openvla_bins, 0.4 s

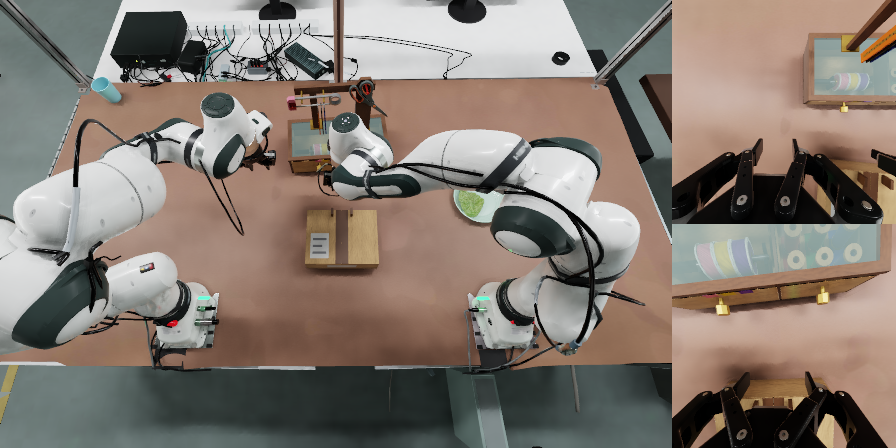R 35 -125 1042, 4 35 94, 100 1 -5, 88. L -250 -187 961, -1 17 99, 100 -6 2, 51. Camera 1027, -1 -37 -93

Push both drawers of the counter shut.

162 110 115 137 127 125 254 128 128 128 128 128 128 144
